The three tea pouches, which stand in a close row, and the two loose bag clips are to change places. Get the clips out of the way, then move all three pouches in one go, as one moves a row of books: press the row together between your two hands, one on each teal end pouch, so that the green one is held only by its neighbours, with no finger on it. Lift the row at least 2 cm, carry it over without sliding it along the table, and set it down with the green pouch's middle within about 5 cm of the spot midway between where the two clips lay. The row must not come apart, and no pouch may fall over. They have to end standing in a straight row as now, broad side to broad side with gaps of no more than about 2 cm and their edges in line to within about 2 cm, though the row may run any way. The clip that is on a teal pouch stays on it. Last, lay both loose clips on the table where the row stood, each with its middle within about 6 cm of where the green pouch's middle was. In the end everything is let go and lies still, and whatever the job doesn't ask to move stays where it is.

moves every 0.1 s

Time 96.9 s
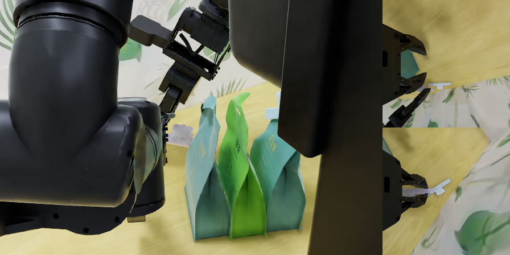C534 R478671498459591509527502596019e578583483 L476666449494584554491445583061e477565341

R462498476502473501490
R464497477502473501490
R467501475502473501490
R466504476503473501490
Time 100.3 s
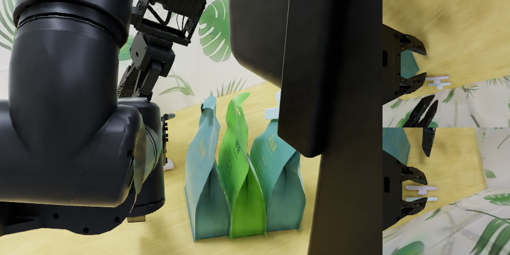C534 R466656488458590488473500596045e567571503 L476666449494584554491445583061e477565341

hold
hold
hold
hold
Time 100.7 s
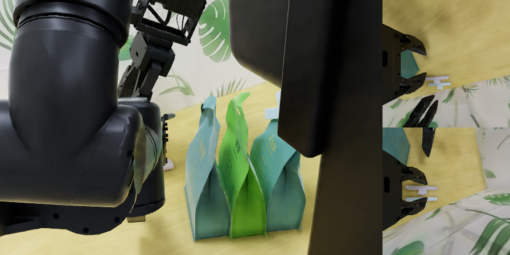C534 R466656488458590488473500596045e567571503 L476666449494584554491445583061e477565341

hold
hold
hold
hold
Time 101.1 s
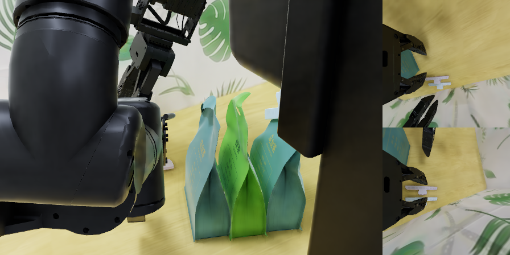C534 R466656488458590488473500596045e567571503 L476666449494584554491445583061e477565341

done
